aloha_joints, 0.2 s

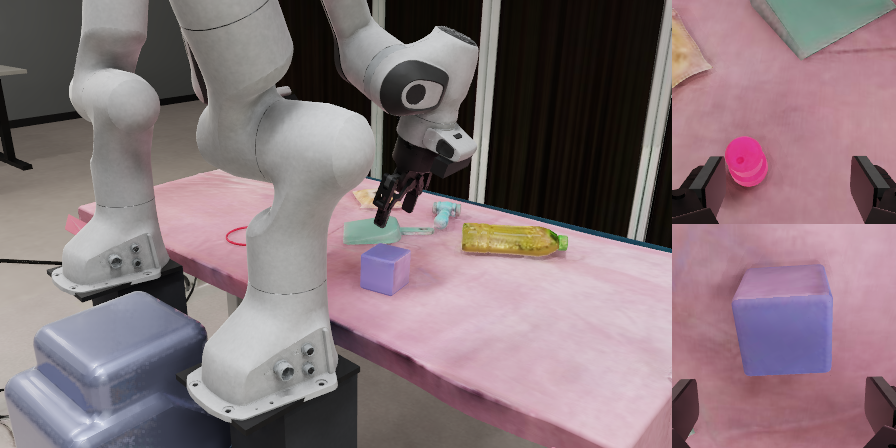R joints 14 -28 -13 -171 20 140 22, 297 -186 143, -4 32 -95, -99 -17 -1, 85. L joints -5 10 24 -139 -56 126 95, 461 280 111, 12 -62 -78, -98 -20 1, 65. Camera -496 -880 517, 64 68 -35, 73 -69 -1
[-0.092, 0.169, 0.411, -2.426, -0.981, 2.194, 1.653, 0.77, 0.246, -0.489, -0.234, -2.982, 0.343, 2.442, 0.383, 1.00]

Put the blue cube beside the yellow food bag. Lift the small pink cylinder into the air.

[-0.036, 0.320, 0.402, -2.323, -1.105, 2.084, 1.762, 0.76, 0.320, -0.386, -0.296, -2.977, 0.442, 2.499, 0.270, 1.00]
